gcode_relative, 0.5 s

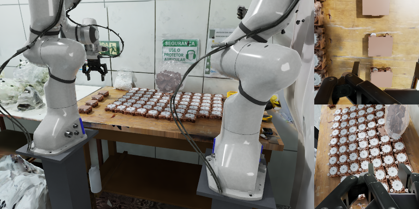R 603 -253 331, -13 70 -70, 97 -8 -25, 45. L 446 468 125, 1 -1 -100, -8 100 -1, 89. Camera -654 -278 450, 89 29 -35, 31 -95 0

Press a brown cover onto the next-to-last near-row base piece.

T1 G91 G1 X0.0 Y0.0 Z0.0 A0.0 B0.0 C0.0 S44.9
T2 G91 G1 X0.1 Y0.4 Z-0.5 A0.0 B0.0 C0.0 S88.4
